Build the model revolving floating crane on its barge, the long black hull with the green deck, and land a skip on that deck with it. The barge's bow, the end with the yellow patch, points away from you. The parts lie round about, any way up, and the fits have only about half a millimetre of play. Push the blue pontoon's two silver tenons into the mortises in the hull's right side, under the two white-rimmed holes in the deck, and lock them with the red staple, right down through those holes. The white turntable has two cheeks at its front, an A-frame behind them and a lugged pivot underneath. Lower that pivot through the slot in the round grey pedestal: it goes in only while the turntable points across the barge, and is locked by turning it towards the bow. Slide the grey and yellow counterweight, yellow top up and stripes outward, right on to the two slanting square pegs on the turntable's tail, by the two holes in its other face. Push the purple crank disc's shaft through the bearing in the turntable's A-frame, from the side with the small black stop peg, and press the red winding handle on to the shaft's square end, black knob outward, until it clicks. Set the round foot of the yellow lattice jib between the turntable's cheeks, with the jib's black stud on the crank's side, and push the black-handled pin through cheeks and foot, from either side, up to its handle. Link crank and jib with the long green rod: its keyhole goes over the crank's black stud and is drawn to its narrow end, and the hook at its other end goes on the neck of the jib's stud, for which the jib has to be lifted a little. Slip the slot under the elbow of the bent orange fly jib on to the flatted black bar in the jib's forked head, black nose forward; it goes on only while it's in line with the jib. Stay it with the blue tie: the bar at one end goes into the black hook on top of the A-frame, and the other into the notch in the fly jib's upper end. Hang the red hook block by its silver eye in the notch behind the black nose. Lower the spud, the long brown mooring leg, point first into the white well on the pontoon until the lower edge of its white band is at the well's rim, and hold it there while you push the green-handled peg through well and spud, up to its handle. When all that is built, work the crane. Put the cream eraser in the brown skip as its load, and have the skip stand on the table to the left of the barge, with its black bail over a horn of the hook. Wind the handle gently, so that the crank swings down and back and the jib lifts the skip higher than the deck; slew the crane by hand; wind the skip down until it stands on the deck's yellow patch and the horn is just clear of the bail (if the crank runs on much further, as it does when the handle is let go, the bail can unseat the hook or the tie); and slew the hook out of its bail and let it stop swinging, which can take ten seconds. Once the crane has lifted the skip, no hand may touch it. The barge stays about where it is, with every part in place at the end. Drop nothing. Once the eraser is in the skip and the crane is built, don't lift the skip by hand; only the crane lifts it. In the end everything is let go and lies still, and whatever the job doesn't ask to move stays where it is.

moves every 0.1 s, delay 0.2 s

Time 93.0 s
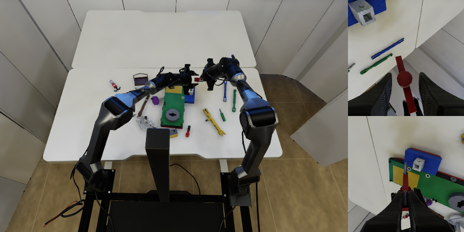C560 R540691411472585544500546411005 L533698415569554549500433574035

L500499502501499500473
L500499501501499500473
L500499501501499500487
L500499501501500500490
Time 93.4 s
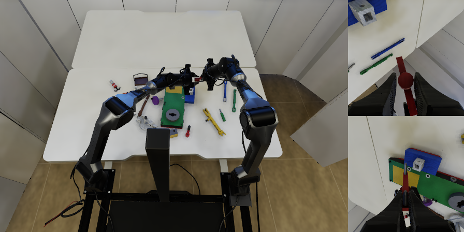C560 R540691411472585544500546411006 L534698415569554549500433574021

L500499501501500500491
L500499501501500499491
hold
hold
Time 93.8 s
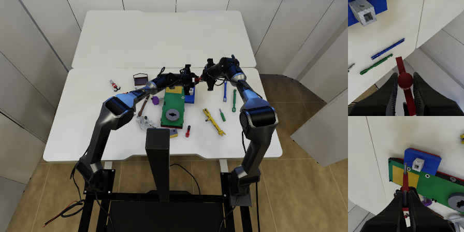C560 R540692411472585544500546411006 L534698415569554549500433575019

hold
hold
hold
hold
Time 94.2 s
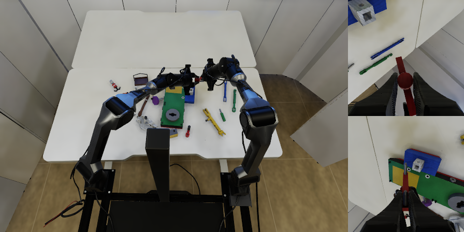C560 R540692411473585544501546411006 L534698415569553549499433574019

hold
hold
hold
R500500500500500500514
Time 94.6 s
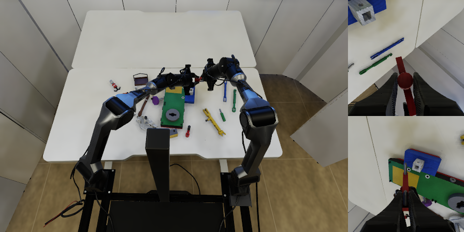C560 R540692411473585544501546411006 L534698415569553549499433574019

R500500500500500500513
R502493496500500500509
R504487493
R507480489
R508475487
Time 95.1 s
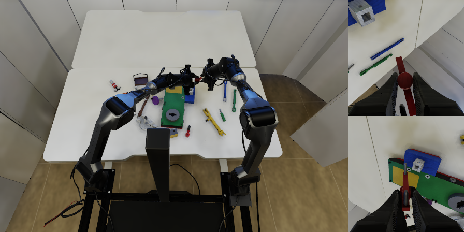C560 R540691411473586544501546411017 L534699415569553549500432573019

R506480490
R504488493
R502494495
R502496496
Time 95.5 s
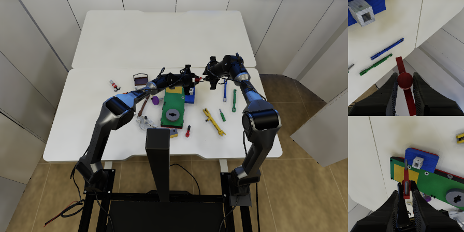C560 R542686409472585544500546411017 L534699415569553549500432573019

R501495496
R501496496
R501496497
R501498498
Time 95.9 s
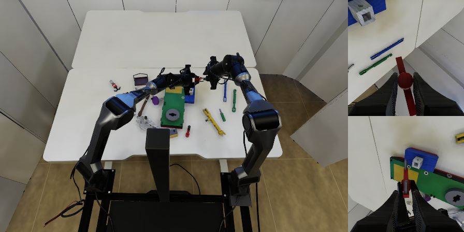C560 R542685408472585544500546411017 L534699415569553549499432574019

hold
hold
hold
hold
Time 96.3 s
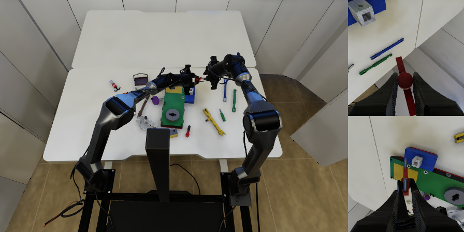C560 R542684408472585544500546411017 L534699415569553549499432574019

R500500500 L500501499502502504490
L499502498505505507490
L497504498508508512490
L497505499511511516490
R499499500501495499500 L494508500515513521490
R498499499502491498500 L492511501517516525490
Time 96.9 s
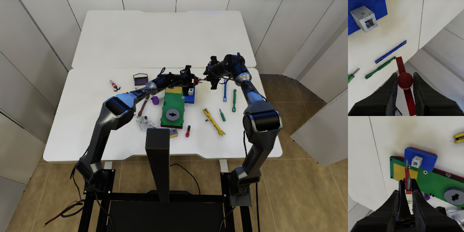C560 R542684407472585544500546411017 L533700415567557548508430571019

R499498497505484496500 L491516501518517528490
R499497496507479495500 L491517501519519529490
R500498492509473494500 L491519501519519530490
R501500488510469492500 L492521500518520530490
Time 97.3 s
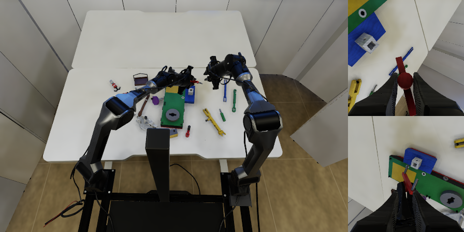C560 R543684407471585544511549413017 L529702416559564549538424553019

R502503486511466491512 L493520501518520530490
R502503485513465491512 L494519502518520530490
R502505485514465492520 L494518503518521530490
R502506485515465492515 L495517503517521530490
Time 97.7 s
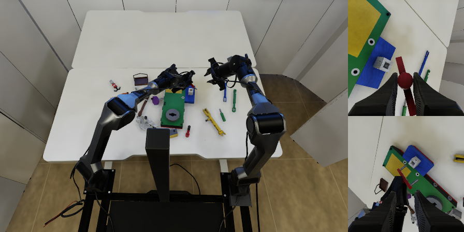C560 R544683404464583542543555429025 L524707417548571551569433527019

R502509486516465493521 L495516504517520530490
R502510487517466493514 L495516504517520530490
R501514490518466493520 L496516505517519530490
R501516493520467494515 L496516505516519530490
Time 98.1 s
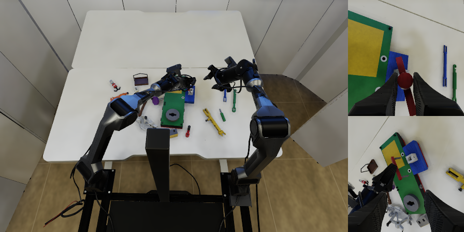C560 R546686399455580539573559465055 L521712419536574557592460494019

R502519499522468494521 L497518505514517527490
R503522504523469494514 L498518505512515524490
R503527515524470494521 L501523503508510517490
R502534523524471494515 L502529501505507511490
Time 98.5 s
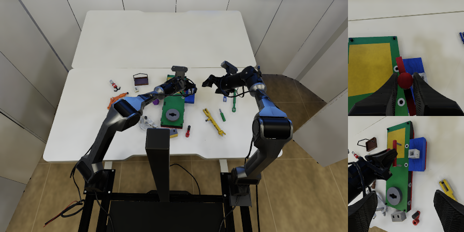C560 R547690397447576537582557502079 L519715422527573563596487474019

R501542534525473494510 L504525498502504506490
R501546542526474493500 L505517497501503502490
R500546549527476492500 L506510496
R499544552528477492500 L507506496
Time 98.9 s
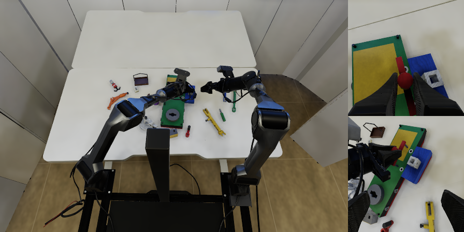C560 R548701403439570536578545544098 L517720423522572566595501467019

R499539546526481493500 L507505496
R500535538523484493500 L507505496
R501528526518488495500 L505505497
R502522519514491496500 L503504498
